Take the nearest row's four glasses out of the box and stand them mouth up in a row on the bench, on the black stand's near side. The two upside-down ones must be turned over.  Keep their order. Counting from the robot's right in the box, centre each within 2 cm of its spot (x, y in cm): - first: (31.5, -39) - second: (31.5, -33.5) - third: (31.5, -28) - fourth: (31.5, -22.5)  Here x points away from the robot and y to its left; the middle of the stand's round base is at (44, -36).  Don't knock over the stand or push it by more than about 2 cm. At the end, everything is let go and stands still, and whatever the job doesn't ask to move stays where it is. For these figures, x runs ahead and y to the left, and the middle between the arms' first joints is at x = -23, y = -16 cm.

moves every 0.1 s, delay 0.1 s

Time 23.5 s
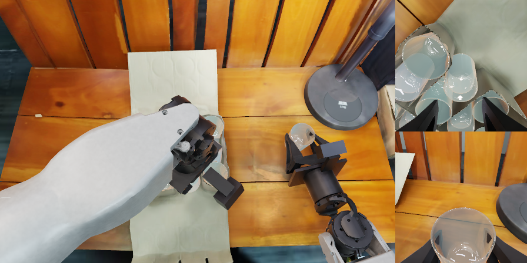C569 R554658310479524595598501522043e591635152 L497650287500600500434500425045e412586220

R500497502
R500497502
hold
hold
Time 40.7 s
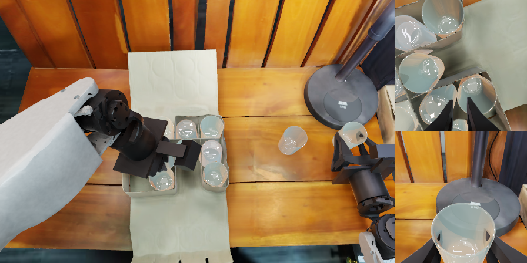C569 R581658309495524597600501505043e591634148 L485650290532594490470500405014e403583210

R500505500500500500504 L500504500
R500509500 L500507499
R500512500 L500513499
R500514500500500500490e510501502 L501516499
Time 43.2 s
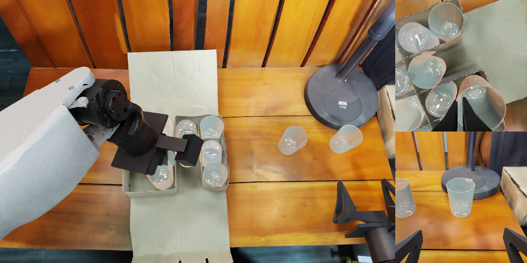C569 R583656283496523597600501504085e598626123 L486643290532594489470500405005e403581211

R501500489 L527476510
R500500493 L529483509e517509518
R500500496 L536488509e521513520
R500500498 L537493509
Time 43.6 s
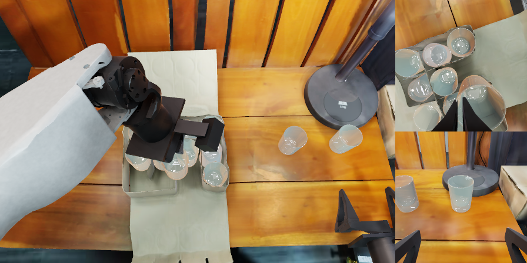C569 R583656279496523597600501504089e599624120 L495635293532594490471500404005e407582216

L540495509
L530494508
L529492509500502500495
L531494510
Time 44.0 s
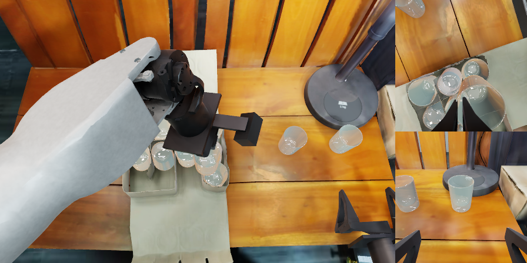C569 R583656279495523597600501505089e599624119 L508636295533594489469500405005e415587223

L536494514
L532492508
L530493508
L531494510
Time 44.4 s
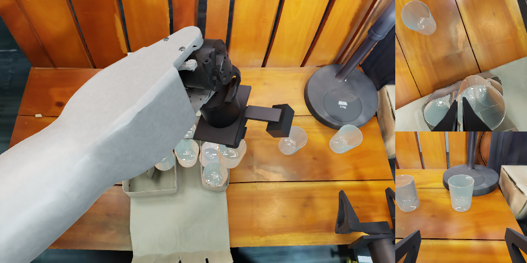C569 R583656279495523597600501505089e599623119 L519636298532594489469500405005e422589230

L535495512e525499522
L531493507e519497519
L531490508
L532491511
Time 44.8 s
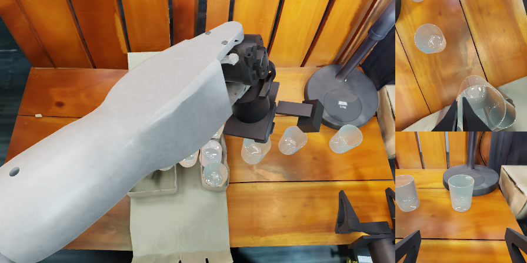C569 R583656279495523597600501505089e599623119 L531636301531594489468499405005e432590237

L536494514
L531494507
L531493506
L532494509
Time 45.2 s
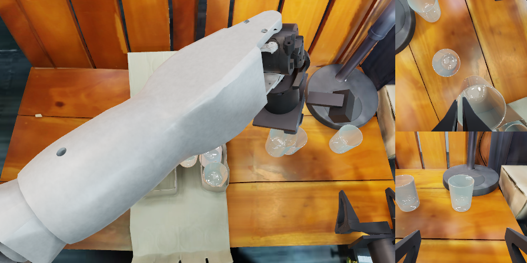C569 R583656279495523597600501505089e599623119 L543636304532594488469499405005e441591243

L536494513501500500495
L531492508
L532492507
L530494509
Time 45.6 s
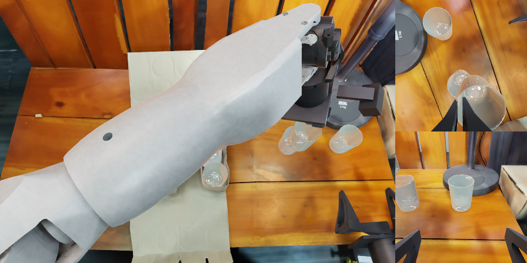C569 R583656279495523597600501505089e599623119 L554636307532594489468500405005e451592247

L527495511
L527493507
L520492504
L513497505
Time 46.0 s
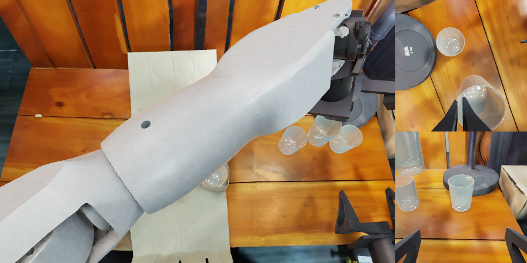C569 R583656279495523597600501505089e599623119 L564636309532594489468500405005e460592250

L509501505
L507503505500501500495
L507502503
L508500502
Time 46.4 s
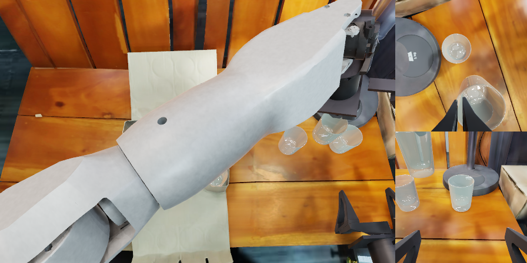C569 R583656279495523597600501505089e599623119 L566638311532594489469499405005e463592251

L507500502
L504499502
L502500502
L501501502
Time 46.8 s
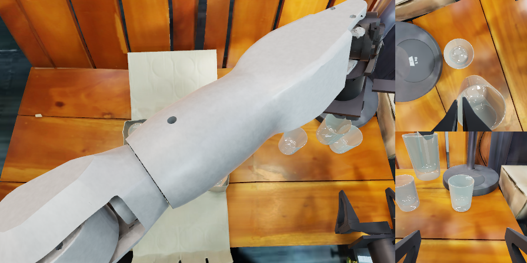C569 R583656279495523597600501505089e599623119 L569639311532594489468499405005e465592251

hold
L500497501
L501496500
L501496501
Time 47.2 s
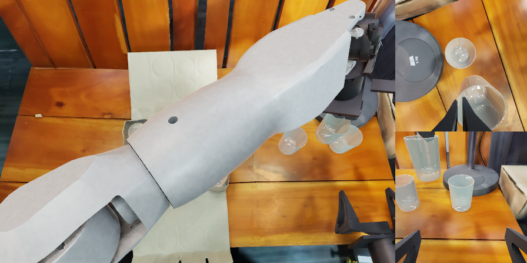C569 R583656279495523597600501505089e599623119 L569640312532594489468500405005e466593251

L500497501
L501496501
L500497501
L500498500
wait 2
L501505500502500501495
L502510499503500502495
L502522499503500501495
L503530498
L501536498
L499536497
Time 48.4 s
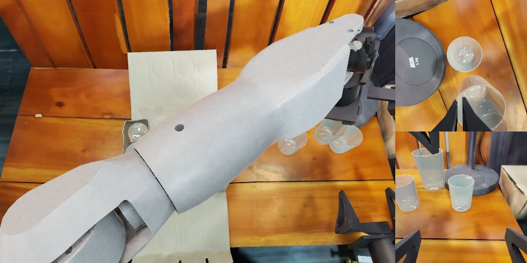C569 R583656279495523597600501505089e599623119 L570647312531595493468503405005e467595250

L500524498
L501515499
L501509500
L501504502
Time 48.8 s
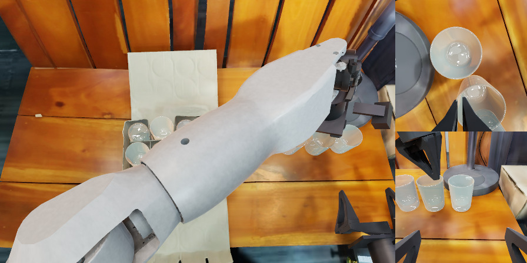C569 R583656279495523597600501505089e599623119 L569657311530595491468501405005e469599247

L501502501500500500520
L501501501500500500520
L501500501501500500517
hold
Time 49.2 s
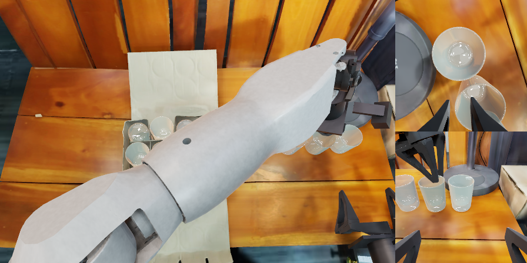C569 R583656279495523597600501505089e599623119 L569658311530595491468502405021e469599247

hold
hold
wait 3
L497493500
L495486501
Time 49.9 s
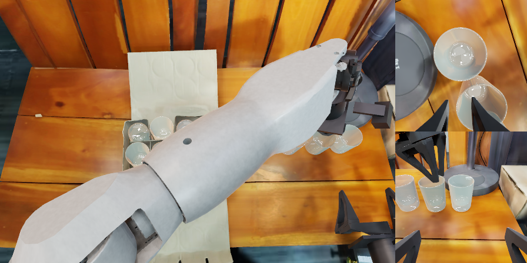C569 R583656279495523597600501505089e599623119 L570658311531595492467503406023e469598247

L486478499
L475473501
L465479498499501500500
L460489494
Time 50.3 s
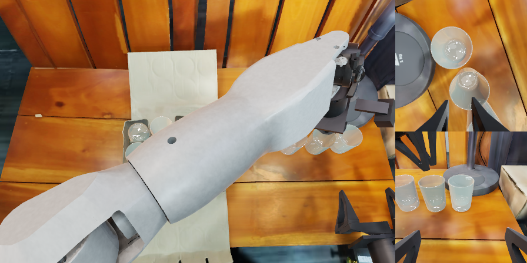C569 R583656279495523597600501505089e599623119 L565650310531595492466503406023e463597247

L459495489499502500500
L473499491
L473500490498502500500
L470498488
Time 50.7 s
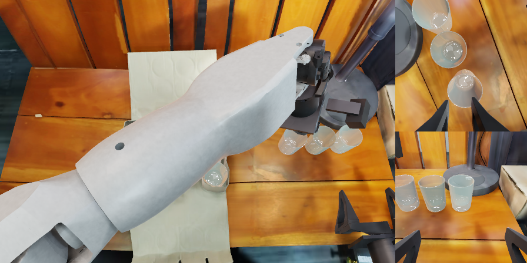C569 R583656279495523597600501505089e599623119 L552647308530595492464503407023e450595244

L465495484498503500500e468500483
L468500491e476501486
L469502491499501500500
L468500487499502500500
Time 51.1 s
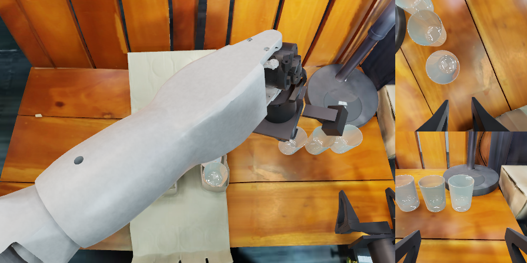C569 R583656279495523597600501505089e599623119 L542645303530595489462502408023e441594240

L465497484499503500500
L470499491
L469499491499501500495
L468498487499502499495
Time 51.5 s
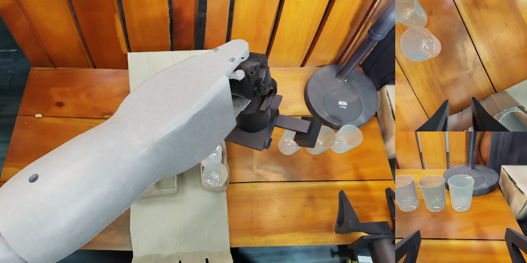C569 R583656279495523597600501505089e599623119 L531644300530595489459502409023e432593235

L466497484498503499500
L469500490
L475503492
L480504491499501500500
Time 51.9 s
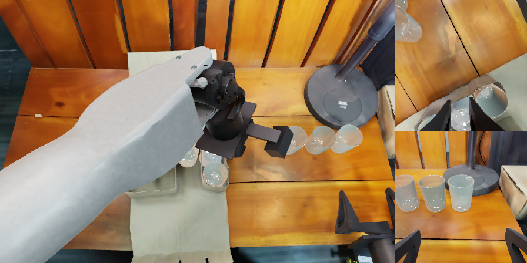C569 R583656279495523597600501505089e599623119 L519643295530595487457501410019e423590229

L483504490
L485505494
L490507497
L497508498
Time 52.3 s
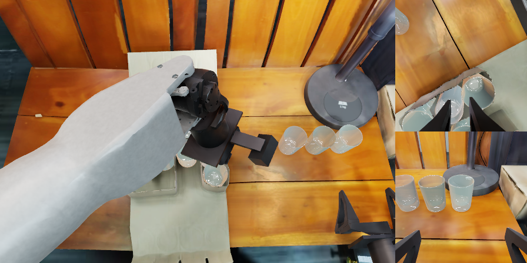C569 R583656279495523597600501505089e599623119 L514645292529594486455500411019e419589226

L499509498
L499509498
L498510499
L499508498
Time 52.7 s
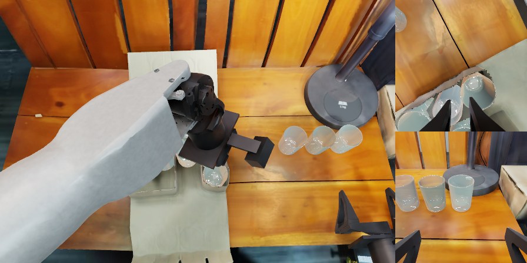C569 R583656279495523597600501505089e599623119 L513647292530594486456501410019e419590225

L500507498
L500506499
L500505499
L501503498
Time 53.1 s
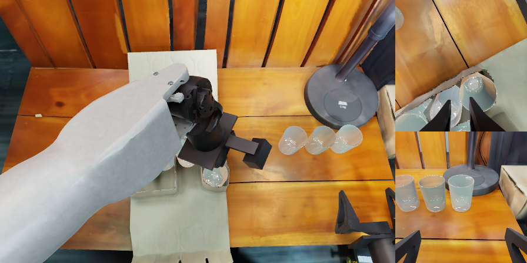C569 R583656279495523597600501505089e599623119 L513649292530594486456501410019e419590225

L501503498
L501502499
L501502499
hold
hold
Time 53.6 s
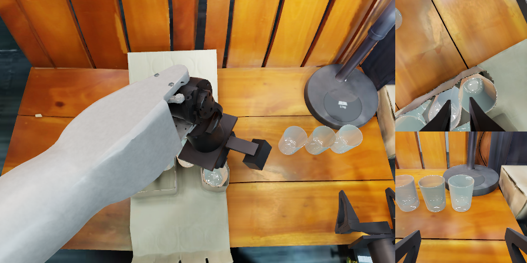C569 R583656279495523597600501505089e599623119 L513649292530594485456500410019e419590224

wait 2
L500503499500501500494
L500507499500501500494
L500512499
L499515498
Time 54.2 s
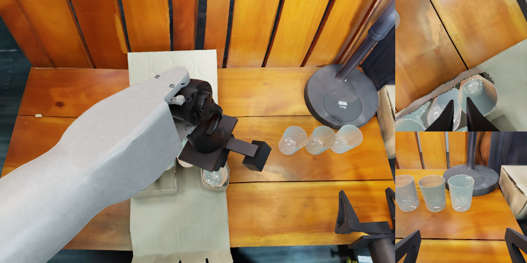C569 R583656279495523597600501505089e599623119 L513651292530594485455500411013e419591224

L499515498
L500514499
L500510500
L500507501
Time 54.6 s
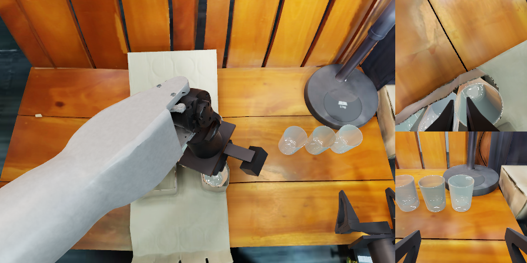C569 R583656279495523597600501505089e599623119 L513657291530594485455500411013e420592223

L500504500500500500487
L499502501500500500487
L499501500500500500494
L499501500500500500495
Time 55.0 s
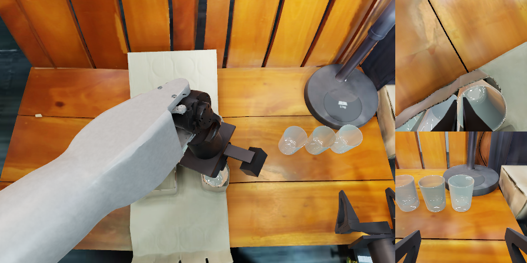C569 R583656279495523597600501505089e599623119 L513658291530594485455500411006e420593223

L499501500500500500495
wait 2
L499496501
L498491502
L498473503
L498458503
L502445503
L506441505
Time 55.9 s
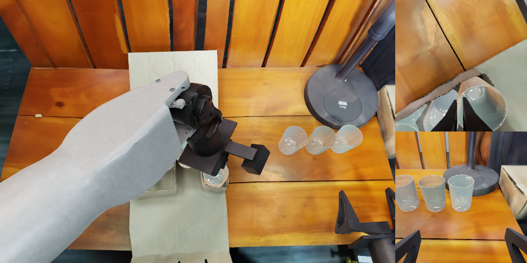C569 R583656279495523597600501505089e599623119 L513650291530594484454499411006e419591224

L520458505502498500495
L531474503501497500495
L531487501
L535494499500499499495
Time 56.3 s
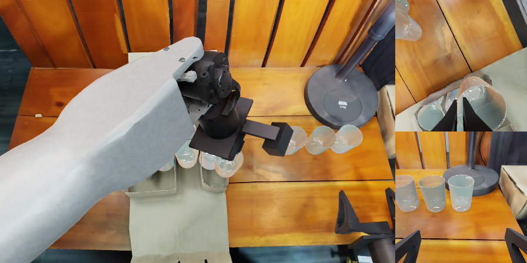C569 R583656279495523597600501505089e599623119 L520636293530594486458500409006e421588229

L536498500500497500495
L539499502501497500495
L531497502
L531497502501499499495
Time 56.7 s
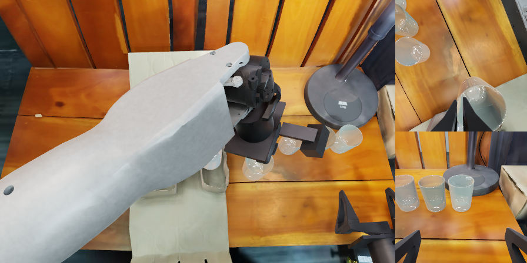C569 R583656279495523597600501505089e599623119 L531637292531594486461499408006e428591233

L533498503500497500495e522501515
L537499505501496500495e527502517
L531495503
L532495502
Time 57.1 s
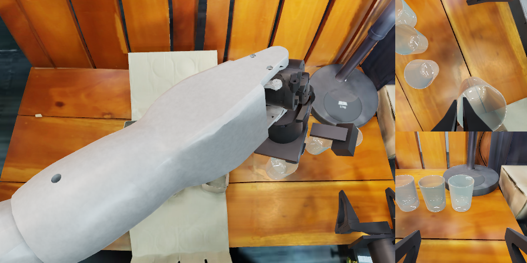C569 R583656279495523597600501505089e599623119 L544639293531594487464499407006e438593239

L534499503500498500495
L538502504500497500495
L532499500
L531500500
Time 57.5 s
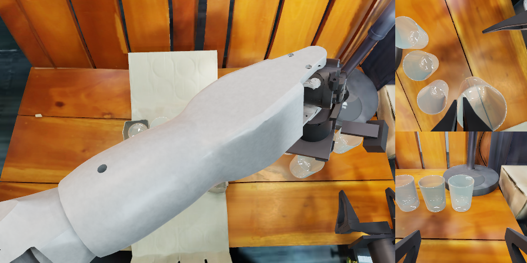C569 R583656279495523597600501505089e599623119 L554640294531594488467499405006e446595242

L532504503501499500495
L536506506
L530501500
L531501500
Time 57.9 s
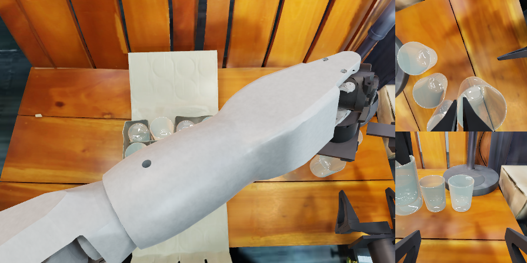C569 R583656279495523597600501505089e599623119 L567644294531594489468500405006e457598244

L532505503e532508502
L535509506e537509501
L531504500
L532505496
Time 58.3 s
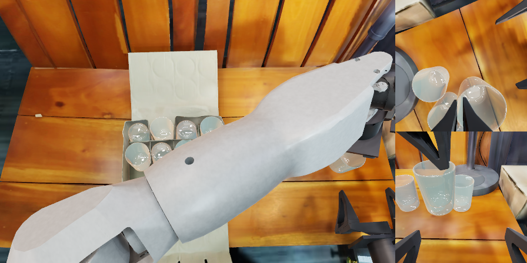C569 R583656279495523597600501505089e599623119 L576646298531595491469501405006e467600246

L533507502
L534510507
L536507509
L532505511
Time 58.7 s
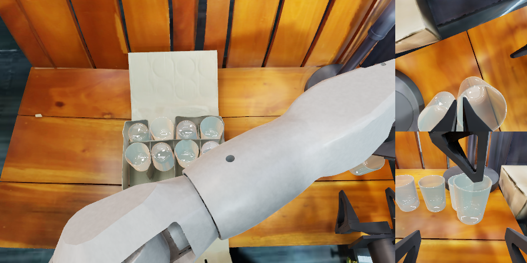C569 R583656279495523597600501505089e599623119 L589651298532594489468499405006e480601246

L521502511
L511498515
L506496518
L503497521e513495504
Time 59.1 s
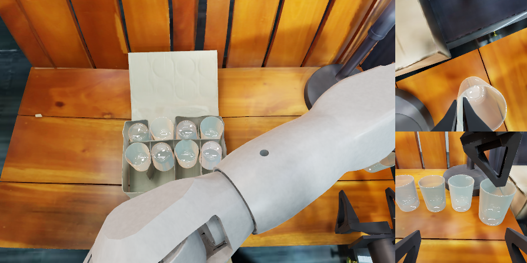C569 R583656279495523597600501505089e599623119 L597654300532594488467499406006e489601247

L504495517
L506495511
L505496507
L504495508
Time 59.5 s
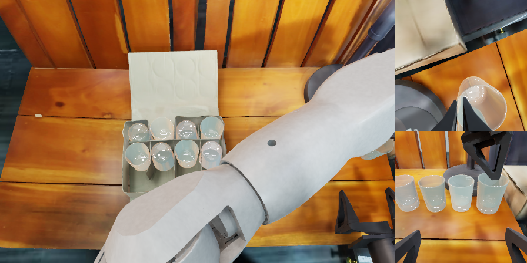C569 R583656279495523597600501505089e599623119 L597655307531594489468500405006e493600248

L502494509
L503494509
L503494508
L503493506
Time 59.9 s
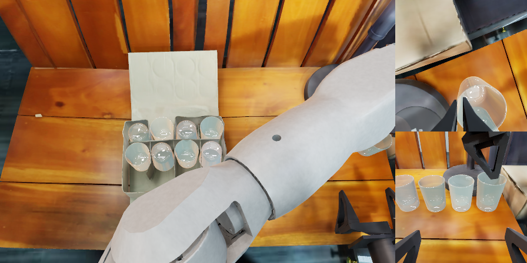C569 R583656279495523597600501505089e599623119 L597656310531594489468500405006e495598249

L503493504
L503493503
L503493503
L503493502
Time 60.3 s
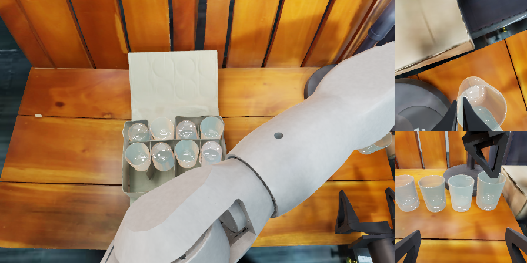C569 R583656279495523597600501505089e599623119 L597656311531594489468500405006e495598249

L502493502
L501495502
L501497501
hold
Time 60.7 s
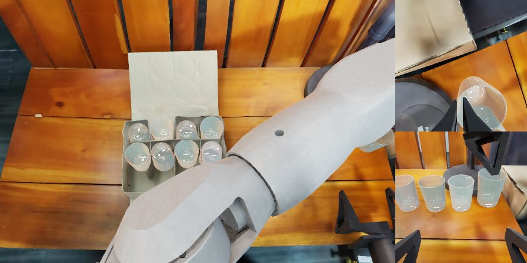C569 R583656279495523597600501505089e599623119 L597655311531594489468500405006e496598249

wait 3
L500504501
L501507501
L501510501
L500512501
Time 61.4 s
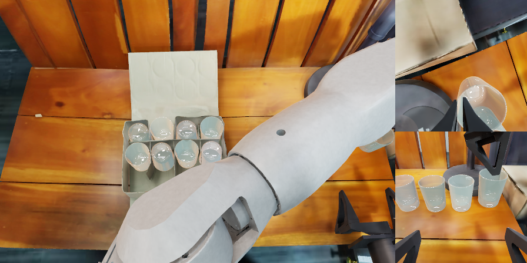C569 R583656279495523597600501505089e599623119 L598655312532594489467500406006e496597249

L499510500
L500508499
L500506498500499501520
L500505499500499501520
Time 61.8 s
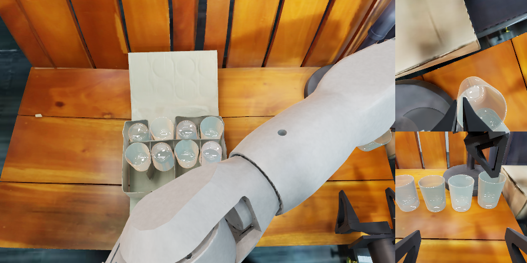C569 R583656279495523597600501505089e599623119 L598657312532594489467500405006e497597249

L500504499500500501516
L499504499
L498504500
L498504500
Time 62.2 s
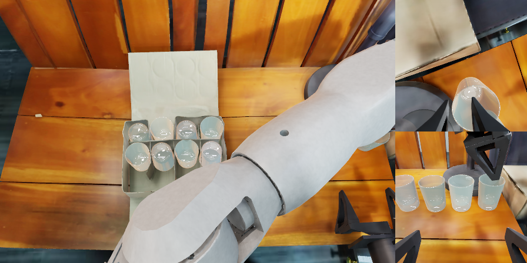C569 R583656279495523597600501505089e599623119 L598657312532594489467500405023e498598249

L498503500
L499502500
hold
L497494501
L495486501
L487474501500500500507
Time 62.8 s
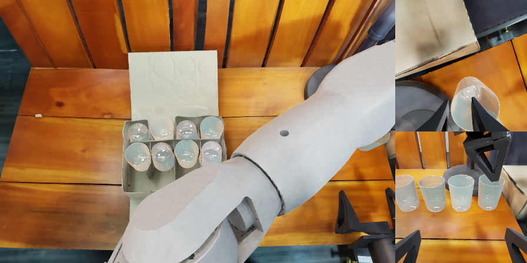C569 R583656279495523597600501505089e599623119 L598657312531594489467500405023e497597249

L478467503501499500507
L462463501501499500531
L451464497501499500528
L447469493500499500540
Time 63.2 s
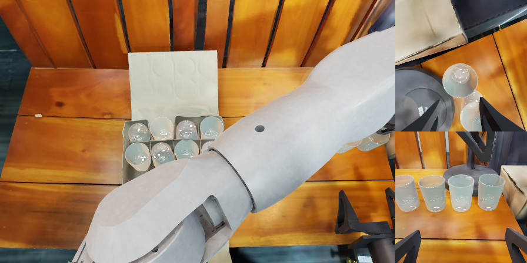C569 R583656279495523597600501505089e599623119 L590645309531594489467500406047e486596251

L449472493500499500529
L465480496500499500524
L479487497501500500511
L492494500501500500506
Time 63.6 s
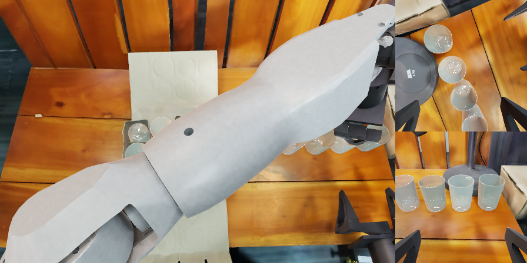C569 R583656279495523597600501505089e599623119 L574636307531594489468499405086e469595250

L498496498e495495503
L499498500e497495503
L500497502
L498497503
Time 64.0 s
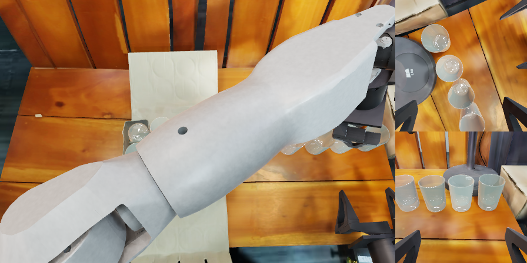C569 R583656279495523597600501505089e599623119 L574635305531594488467500406088e467594251

L498498503
L498499502
L499499501
hold
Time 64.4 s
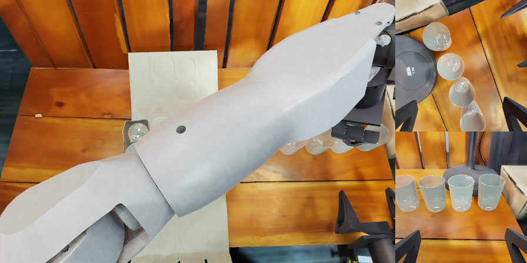C569 R583656279495523597600501505089e599623119 L573635306531594489467500406088e467594251

hold
hold
hold
hold
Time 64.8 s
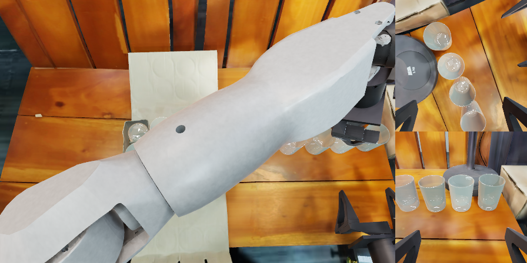C569 R583656279495523597600501505089e599623119 L573634306531594489467500406088e467594251

hold
hold
hold
hold
